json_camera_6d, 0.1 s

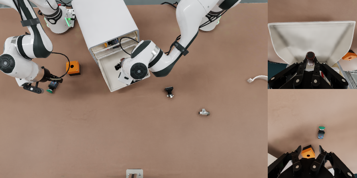R -452 -56 992, 7 12 99, -96 -27 10, 74. L -56 -154 1007, -22 -24 95, -92 36 -12, 30. Camera 1038, -2 -34 -94
{"right": {"position": [-0.452, -0.056, 0.992], "rotation": [-0.276, 0.956, -0.098, -0.959, -0.267, 0.098], "gripper": 0.074}, "left": {"position": [-0.056, -0.154, 1.007], "rotation": [0.315, 0.901, 0.299, -0.923, 0.364, -0.123], "gripper": 0.030}}

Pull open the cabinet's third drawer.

{"right": {"position": [-0.484, -0.050, 0.998], "rotation": [-0.283, 0.952, -0.118, -0.955, -0.268, 0.123], "gripper": 0.074}, "left": {"position": [-0.060, -0.139, 1.033], "rotation": [0.328, 0.904, 0.274, -0.923, 0.368, -0.110], "gripper": 0.000}}
